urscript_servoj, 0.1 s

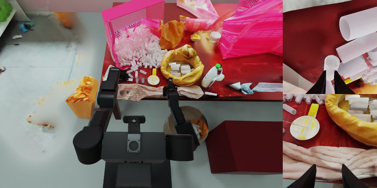R joints -17 22 18 -104 -20 -18 63, 501 -224 126, 76 6 -65, 8 -100 0, 38. L joints 62 3 0 18 83 60 -30, 644 96 31, 28 -45 -85, 93 -9 35, 12. Camera -144 -30 1198, 48 0 -88, 2 -100 0
servoj([-0.2960, 0.3861, 0.3195, -1.8076, -0.3538, -0.3081, 1.1067]) # right
rq_move(159) # right
servoj([1.0846, 0.0548, 0.0039, 0.3197, 1.4476, 1.0394, -0.5306]) # left
rq_move(226) # left

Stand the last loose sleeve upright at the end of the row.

rq_move(158) # right
servoj([1.0738, 0.0527, 0.0007, 0.3274, 1.4463, 1.0456, -0.5332]) # left
rq_move(250) # left
